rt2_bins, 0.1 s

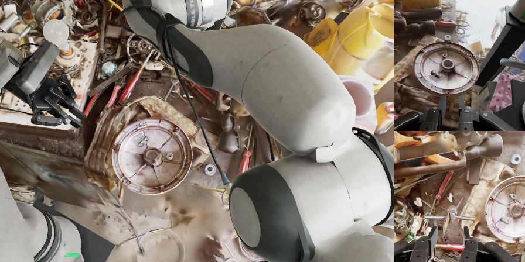R 505 240 187, -9 1 -100, -98 -20 8, 41. L 266 372 157, 3 -71 -71, -96 -22 18, 22. Camera 46 -60 1013, 35 19 -92, 48 -88 0

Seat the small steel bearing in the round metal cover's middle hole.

0 120 119 125 130 127 122 136 128 128 128 128 128 128 192
